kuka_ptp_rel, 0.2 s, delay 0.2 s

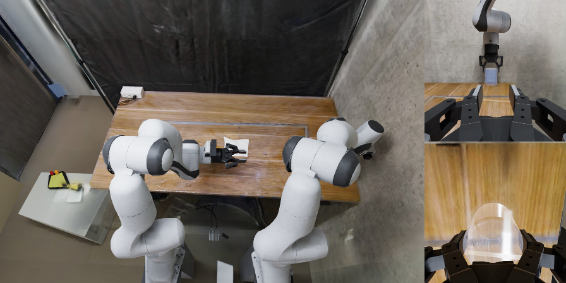R joints 6 27 -46 -120 30 133 -14, 449 -606 123, 1 5 -100, -100 2 -1, 66. L joints 14 21 -29 -139 -99 104 115, 418 -106 209, 1 -100 1, -100 -1 0, 37. Camera -157 7 1246, 53 3 -85, 5 -100 -1

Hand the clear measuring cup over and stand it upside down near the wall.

R: PTP_REL {A1 -1.50, A2 1.17, A3 1.31, A4 0.78, A5 0.37, A6 0.22, A7 -0.29}
R: GRIP(26.3)
L: GRIP(36.2)
